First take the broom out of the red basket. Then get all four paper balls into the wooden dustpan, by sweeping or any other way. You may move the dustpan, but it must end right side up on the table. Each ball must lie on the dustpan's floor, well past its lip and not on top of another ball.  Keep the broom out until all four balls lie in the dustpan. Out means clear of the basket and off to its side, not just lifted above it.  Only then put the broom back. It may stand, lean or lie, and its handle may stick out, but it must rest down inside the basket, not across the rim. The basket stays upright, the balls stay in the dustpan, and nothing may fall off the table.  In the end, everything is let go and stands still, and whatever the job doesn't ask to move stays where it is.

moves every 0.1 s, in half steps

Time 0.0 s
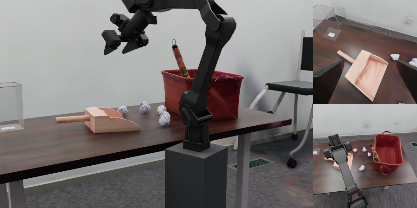C511 R463514571442567547562499578086

R511500510504504500500
R542502538513516500500
R583504568526530501500
R624506588538544500500
R656508587542554496500
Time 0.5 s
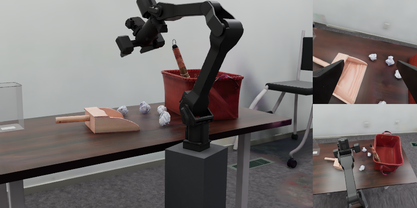C511 R482515584455555570578486561086

R676512573545560490500
R680514550542560487500
R663514525536554486500
R630512506526544488500
R580508498515528492500
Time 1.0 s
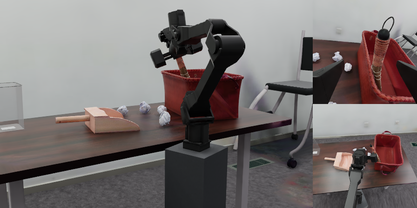C511 R520519593498533594592464515086

R532500498508512497500
R507498499
hold
hold
hold
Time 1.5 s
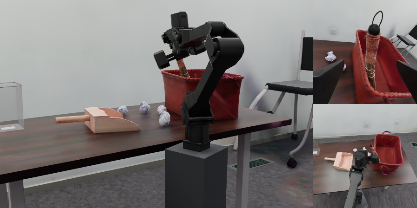C511 R522519593501531595592463511086

hold
R501500512502502501500
R501502525506504501500
R501502529508504502500
R501502521
R501502521504504502500
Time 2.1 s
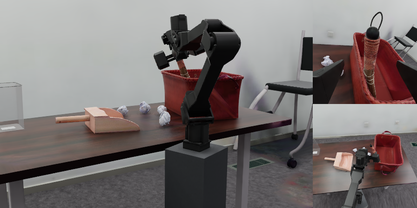C511 R523519598503527596593464507086

R501502525506504501500
R501502529508506502500
R502502519504504500500
R502502519504504502500
R503500521506504501500
